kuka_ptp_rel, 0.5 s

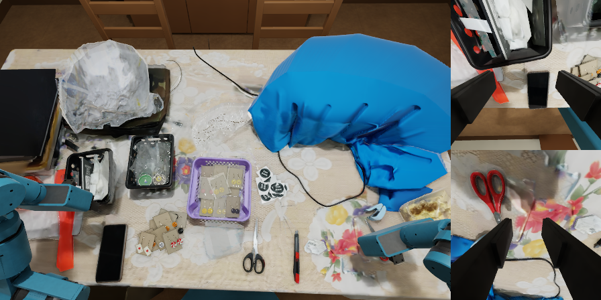R joints 132 -77 57 101 39 -127 26, 407 -388 67, -1 0 -100, -31 95 1, 35. L joints -123 -89 106 -110 -14 141 -25, 467 414 141, 1 0 -100, 1 -100 0, 72. Camera 369 -3 766, 40 4 -92, 3 -100 -3

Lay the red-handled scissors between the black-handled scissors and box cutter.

R: PTP_REL {A1 -1.43, A2 4.58, A3 2.14, A4 -4.87, A5 -0.60, A6 5.93, A7 -13.07}
R: GRIP(35.8)
